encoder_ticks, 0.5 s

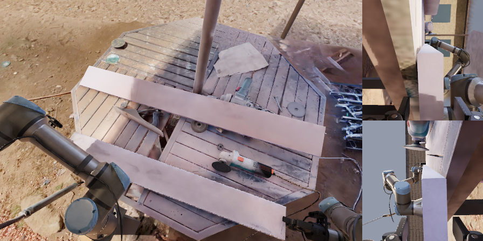R joints -122 -139 -102 -120 142 -92, 331 -423 15, -7 100 0, 0 0 -100, 58. L joints -8 -151 -73 -136 79 90, 238 675 14, 8 -100 -1, -1 -1 100, 57. Camera 92 -41 1010, 45 21 -87, 41 -91 0
657,463,883,682,3662,1005,58,1962,333,1223,506,2948,3070,57

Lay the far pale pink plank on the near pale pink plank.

638,481,1036,651,3651,1073,87,1951,288,1418,440,2837,3112,88
